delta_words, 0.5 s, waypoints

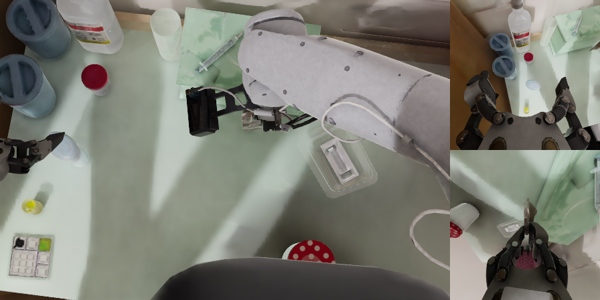R 64 877 235, 0 100 0, -12 0 99, 8. L -301 805 207, 29 58 76, 93 3 -38, 121. Camera 1040, 0 98 19, 100 0 0

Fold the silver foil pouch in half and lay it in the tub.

R right 46 down 5 near 52 ccw 7 close 8
